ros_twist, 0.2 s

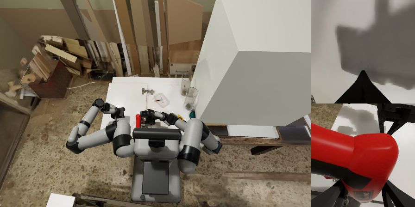R 257 114 90, -4 81 -59, 98 14 13, 48. L 305 261 24, 5 -35 -94, -6 93 -35, 0. Camera -189 -4 1196, 46 2 -89, 4 -100 0

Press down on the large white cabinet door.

right_twist: {linear: {x: -0.007, y: 0.015, z: 0.004}, angular: {x: 0.17, y: 0.13, z: -0.16}}
right_gripper: {position: 0.003}
left_twist: {linear: {x: 0.010, y: -0.003, z: -0.009}, angular: {x: -0.03, y: 0.01, z: 0.01}}
left_gripper: {position: 0.000}
